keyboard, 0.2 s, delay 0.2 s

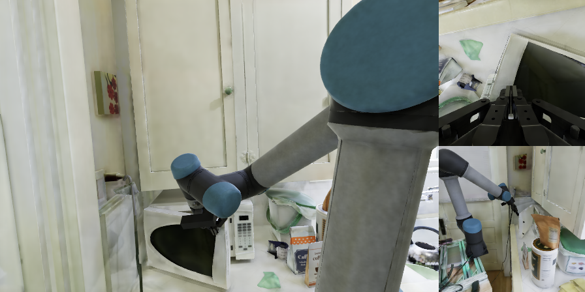R -31 332 675, 21 84 49, -97 14 17, 1. Camera 575, 0 8 100, 100 4 0

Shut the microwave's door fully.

> d6 w31 i1 e1 x1
